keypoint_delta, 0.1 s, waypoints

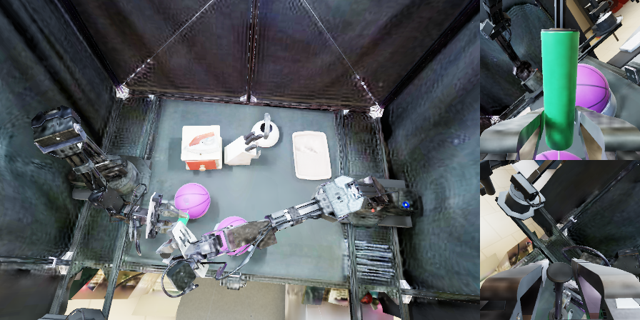R -187 738 38, -87 47 -16, -44 -57 69, 25. L -169 868 147, 98 9 -20, -20 64 -74, 24. Camera 1042, 2 92 39, 100 -2 0

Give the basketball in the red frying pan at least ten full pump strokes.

R502491490488482516509511481 L499500500506486519496517483
